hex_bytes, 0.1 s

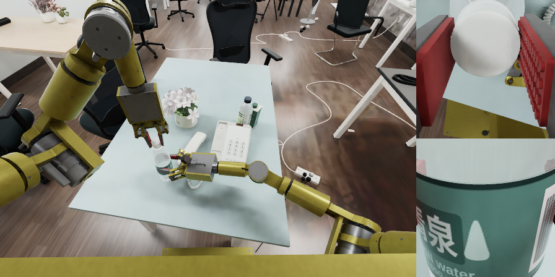R -166 585 372, -94 24 23, 24 -1 97, 54. L -168 453 371, 1 100 0, 98 -1 20, 30. Base. Head 0 50. Camera 685, 0 76 65, 100 0 0

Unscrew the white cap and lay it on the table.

800800800800800800D9B7F67FF7E38027FA713FFF800800800800800
